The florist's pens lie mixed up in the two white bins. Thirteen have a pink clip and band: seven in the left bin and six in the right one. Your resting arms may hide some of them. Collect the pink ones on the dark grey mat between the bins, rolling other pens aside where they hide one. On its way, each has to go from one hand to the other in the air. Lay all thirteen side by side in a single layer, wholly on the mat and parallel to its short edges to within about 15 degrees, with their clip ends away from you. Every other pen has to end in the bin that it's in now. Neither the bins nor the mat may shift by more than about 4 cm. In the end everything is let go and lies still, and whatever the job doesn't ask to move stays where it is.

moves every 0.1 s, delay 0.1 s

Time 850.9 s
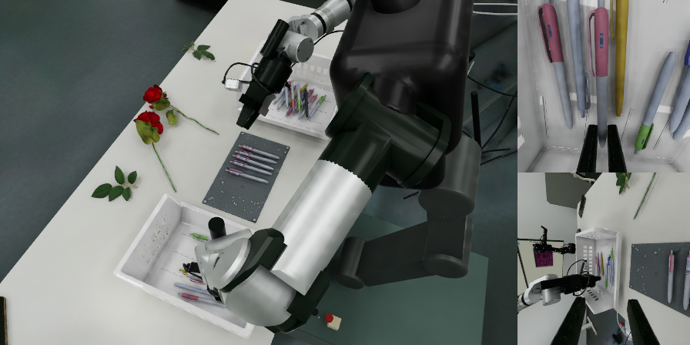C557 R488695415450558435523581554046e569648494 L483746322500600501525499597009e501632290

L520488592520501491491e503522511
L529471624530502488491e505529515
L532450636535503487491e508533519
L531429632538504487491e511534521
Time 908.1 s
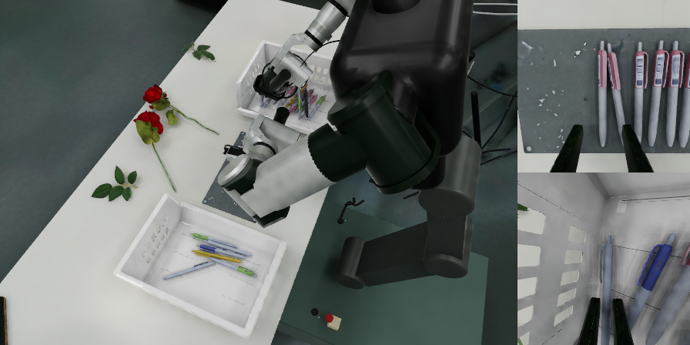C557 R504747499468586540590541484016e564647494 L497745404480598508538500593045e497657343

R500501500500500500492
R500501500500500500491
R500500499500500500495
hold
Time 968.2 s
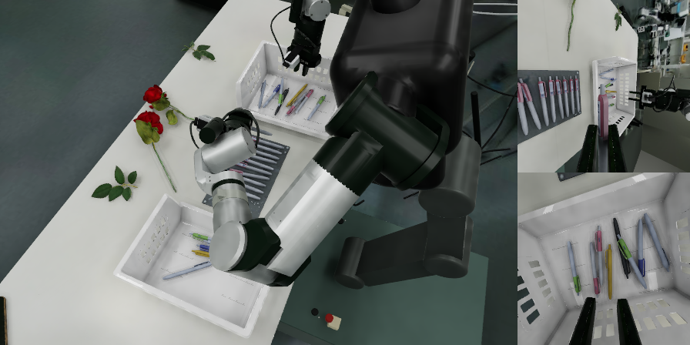C557 R535719498491599489421500562023e592621507 L489695417512558581523419554010e497646306

hold
R500507497501500499500e497507499
R498525487501501497500e490523496
R494544473502501495500e478541490
R487552460503499494500e467549484
R479549454505495495500e459547480
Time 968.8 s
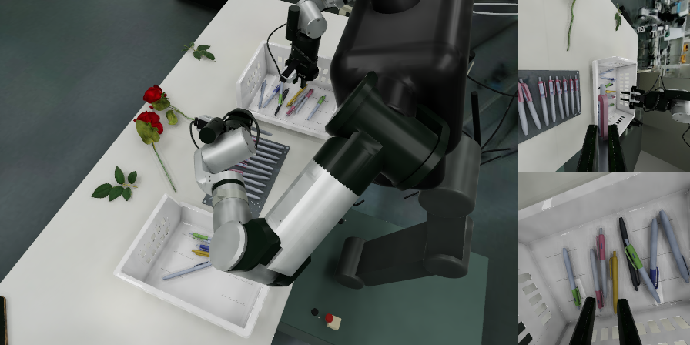C557 R534732492497600493423502563023e586630505 L489695417512558581523419554010e497646306

R476538458506492498500e459537479
R481522471505493500500e472521485
R491508489502497500500e487508493
R498501499
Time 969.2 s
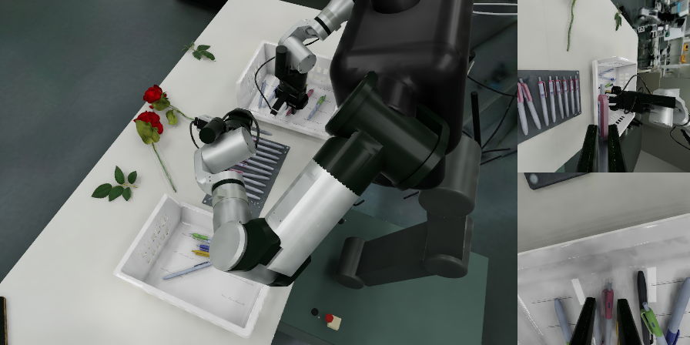C557 R527745478500600499418500557023e573643498 L489695417512558581523419554010e497646306

hold
hold
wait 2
L502508499498500500490e500502502
L507530497490501499490e497505511
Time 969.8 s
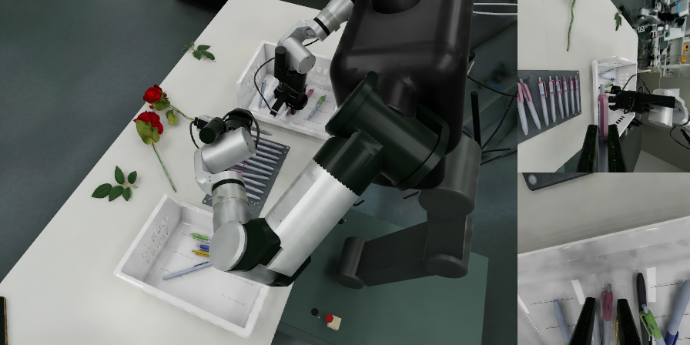C557 R527745478500600500418500557023e573643498 L489695417512558580523420555010e496646307

L512558491480503499490e493508523
L512577484472504502490e490509533
L506584474466503507490e489509540
L495578466464503513490e490506543
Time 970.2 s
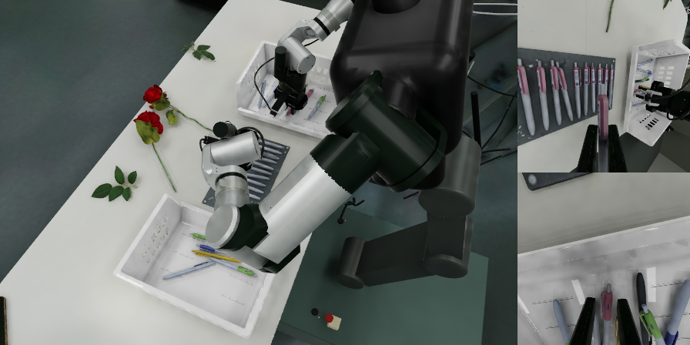C557 R527745478500600500418500557023e573643498 L493721411512582556526443578010e494649316

L480563462467503518490e491503542
L468544465472503521490e493500537
L465526473479502520490e495499530
L476512486489501514490e497499519
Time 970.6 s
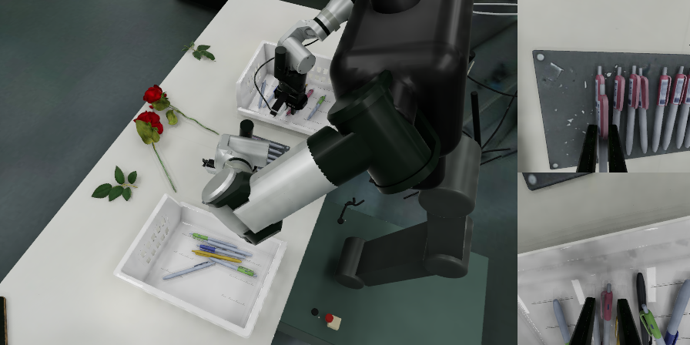C557 R527745478500600500418500557023e573643498 L484745396489598514537491592010e491650332

L490504495496501505490e499499507
L498501499
hold
hold
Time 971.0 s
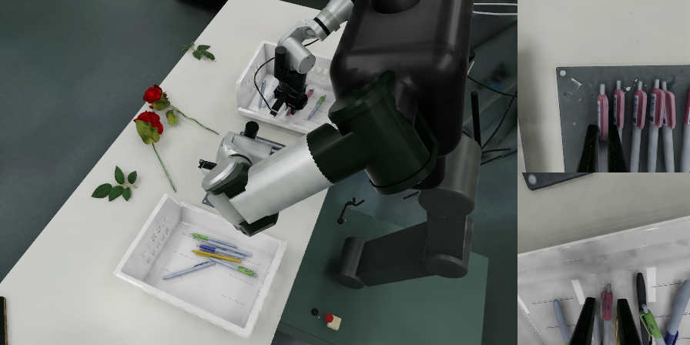C557 R527745478500600500418500557023e573643498 L480747394481598508538500592010e490650336

hold
L499501499
L500503498
R500505500 L500505498
R500509500 L501507499
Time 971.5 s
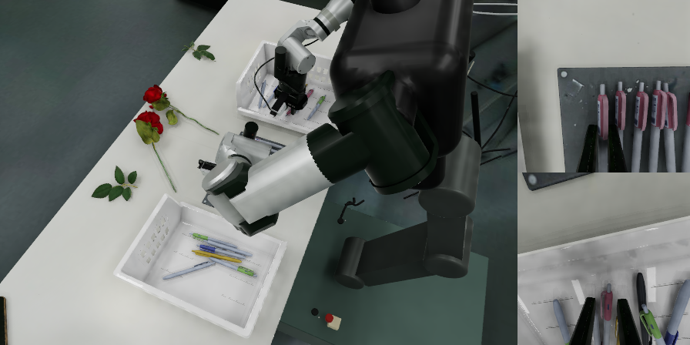C557 R527745478500600500418500557023e573644498 L479747393481598508538500592010e490650336

R500511499 L501508499
R500509500 L502506499
R500505500501500500478 L502504499500500500514
R500502501501500500478 L501502499500500500506
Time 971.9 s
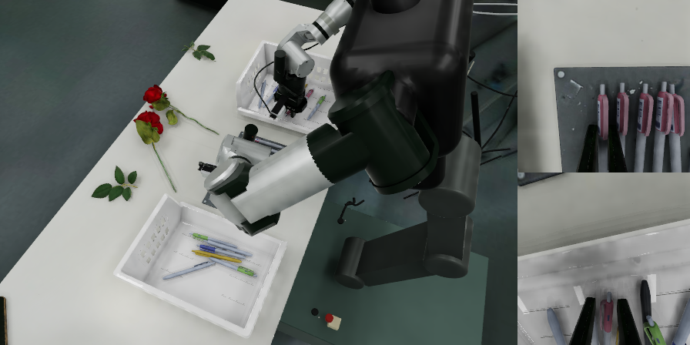C557 R527749478500600500418500557019e572645496 L479749393481598508538500592011e491651336

R501501500500500500487 L501501499
R501501500500500500487
R501501500500500500487
hold
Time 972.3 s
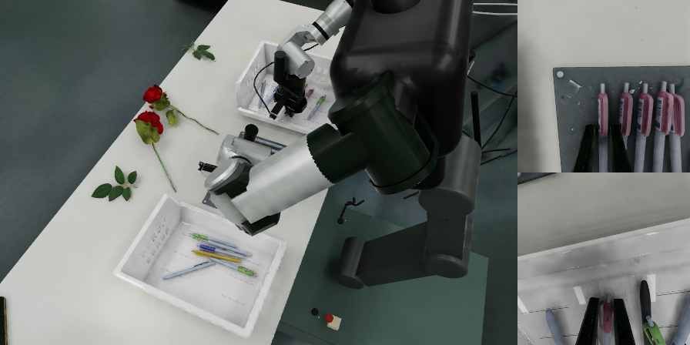C557 R527749478500600500418500557015e572646496 L479750393481598508538500592016e491651336

hold
R501495500 L500497500
R501489500 L500494500
R499485501 L499491499
R498484501 L498490500
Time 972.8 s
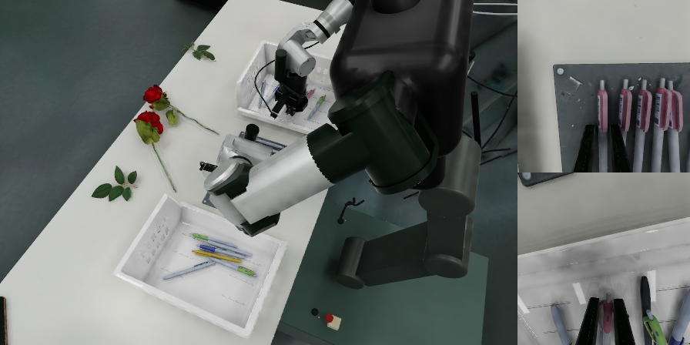C557 R527746478500600500418500557015e573644497 L480749393481598508538500592016e491651336

R498485501 L498491501
R497491500 L498494501500500501530
R497497500 L497495500500500501530
R498499500 L497495500500500500517
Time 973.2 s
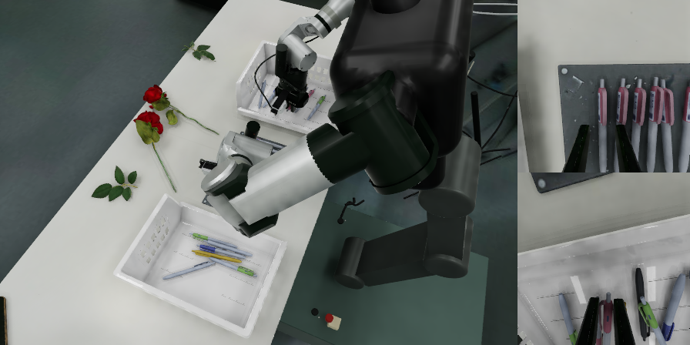C557 R527742478500600500418500557015e574642499 L480746393481598508538500592035e490650335

R498499500 L497495500
R498499500 L498497500
R498499500 L498498500
L498499500
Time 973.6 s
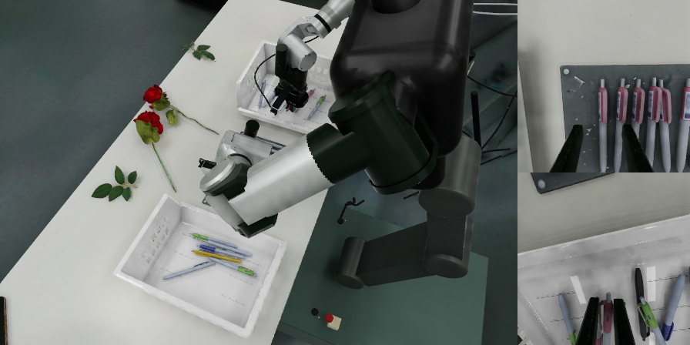C557 R527742478500600500418500557015e573642499 L480745393481598508538500592045e489649334

L498499500
L498499500
L498499500
hold
hold
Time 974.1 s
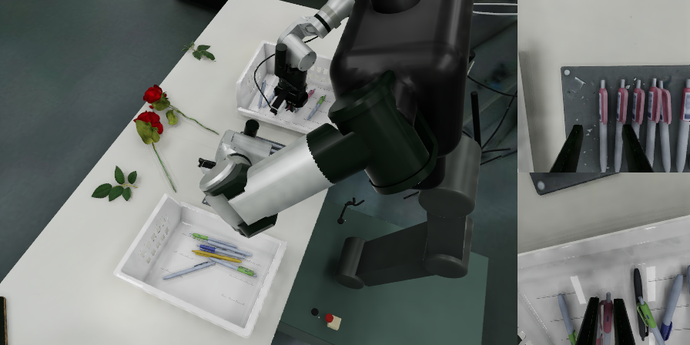C557 R527742478500600500418500557015e573642499 L480745393481598508538500592045e489649334

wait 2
L507498503503500497500e501500495
L523491513511500489500e503501482
L540476525522499480500e506501467
L543454533532498478500e509498454
L532432535537497481500e512494448
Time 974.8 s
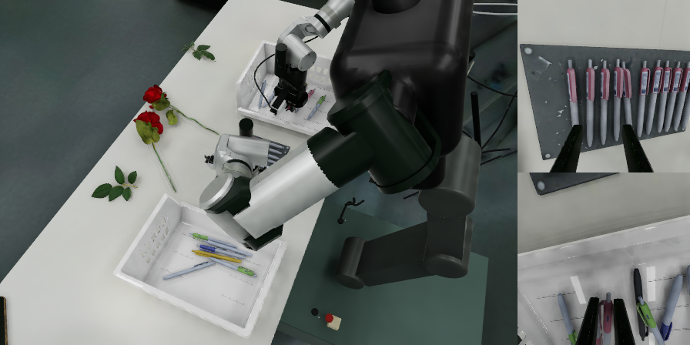C557 R527742478500600500418500557015e573642499 L491737401501595531535471589045e491649325

L518417529538497487500e514490449
L505413521535496493500e515487454
L500426510527496497500e513487464
L499453504517497499500e508491478
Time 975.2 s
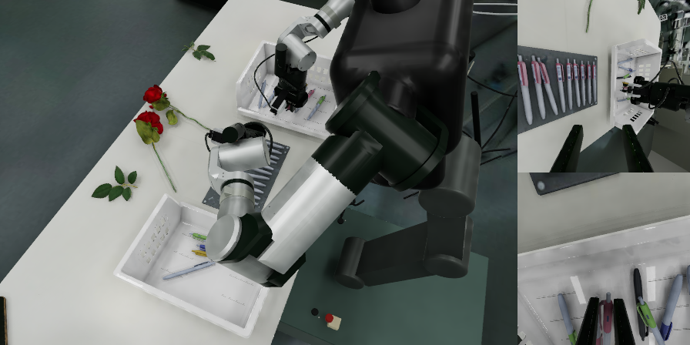C557 R527742478500600500418500557015e573642499 L497703413512565575524425562045e495645306

L500482500506499499500e504496491
L501497500
hold
hold
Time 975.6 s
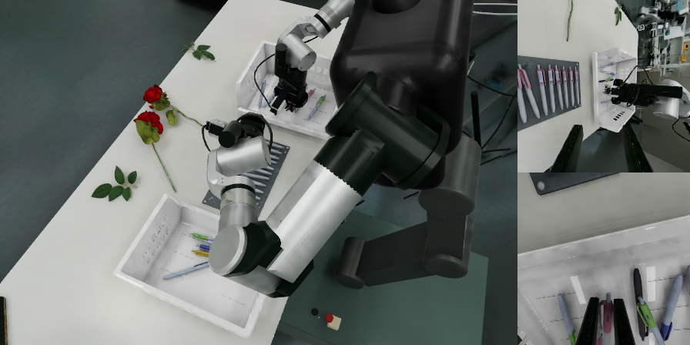C557 R527742478500600500418500557015e573642499 L497695413512558581523419554045e497643302

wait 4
R495496493497505500490e499500500
R483487473489517502490e498503498
R468474453481529503490e498505496
R460462440474534502490e497507495
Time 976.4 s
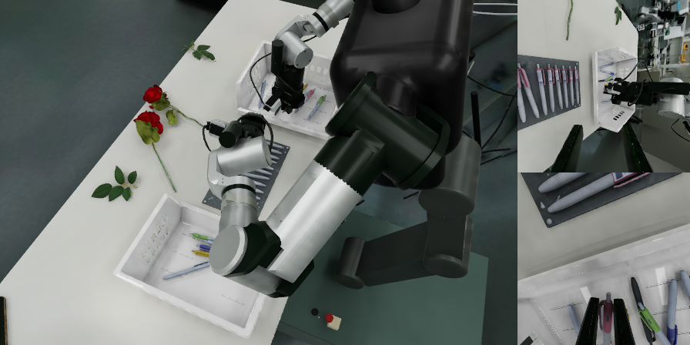C557 R522738470498599489430506571014e573642499 L497695413512558581523419554045e497643302

R459454441472533500490e497507495
R465455452476528499490e498506496
R478468471484517499490e499504497
R492487489494506500490e500501499
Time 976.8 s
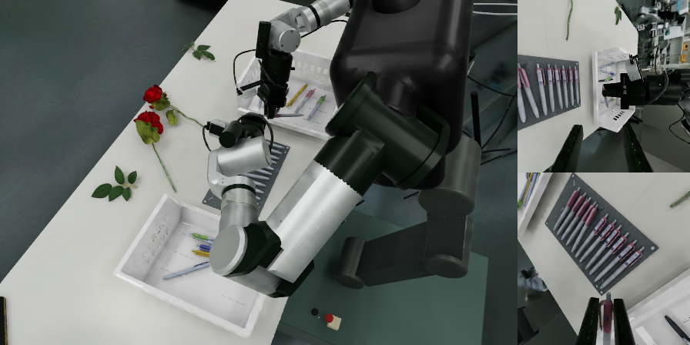C557 R507721449487590458467536587014e572645497 L497695413512558581523419554045e497643302

R500498498
hold
hold
hold
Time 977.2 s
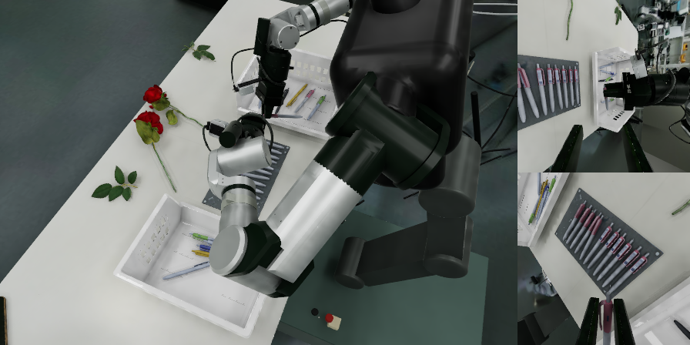C557 R506719447485588456470539587014e571645497 L497695413512558581523419554045e497643302

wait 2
R495497492496503499490e498503497
R482486472486512497490e494511491
R466470451475523495490e490520482
R457456441468527492490e488524476
R458450443465526489490e487524474
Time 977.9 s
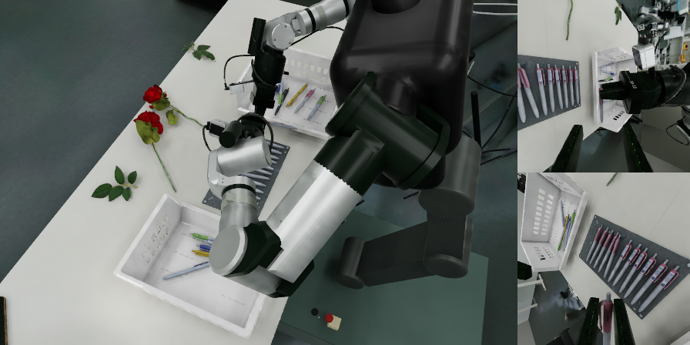C557 R497710433478576439494562578014e569650492 L497695413512558581523419554045e497643302

R464453456469521489490e489520476
R476468474480513493490e493512484
R490487490492505498490e497505493
R497497498
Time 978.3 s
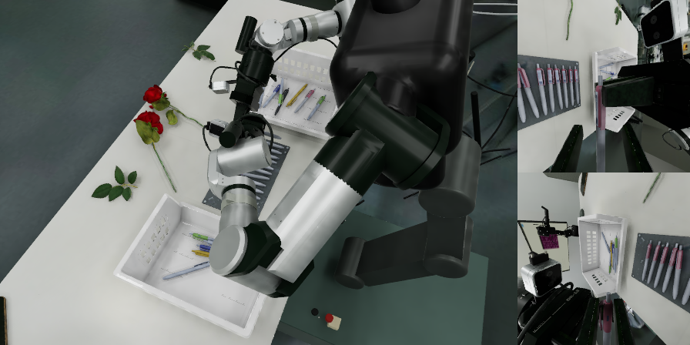C557 R485695417469554422520584550014e566657484 L497695413512558581523419554045e497643302

hold
hold
hold
L500501499500500500468
L500502499500500500468
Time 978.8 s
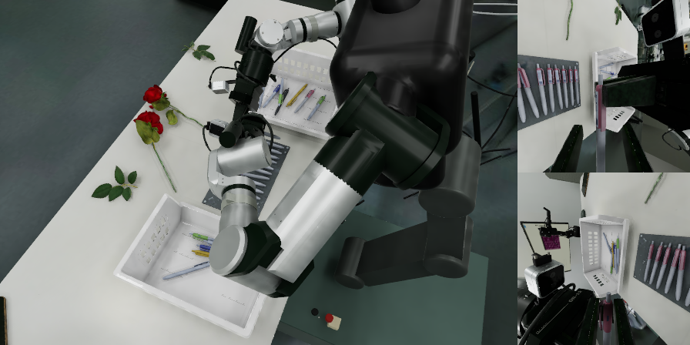C557 R485694417468553421520585549014e565657484 L497695413512558581523419554038e497643302

L500502500500500500468
L499501500500500500484
L500500500500500500491
L500500500500500500491
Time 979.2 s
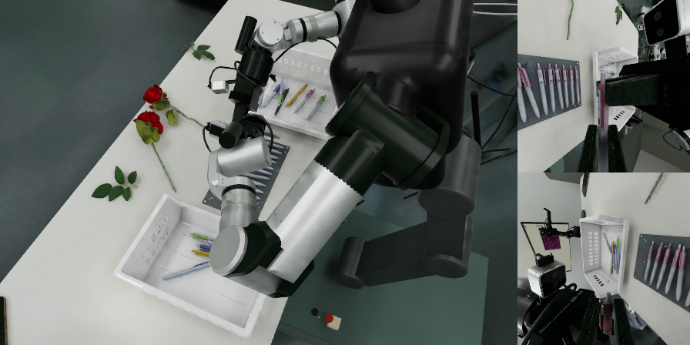C557 R485694417468553421521585549015e565657484 L497695413512558581523419555010e497643302

L500500500500500500491
R500499500500500500514
hold
R501498502
R501497503500500500492
R502498503500500500491
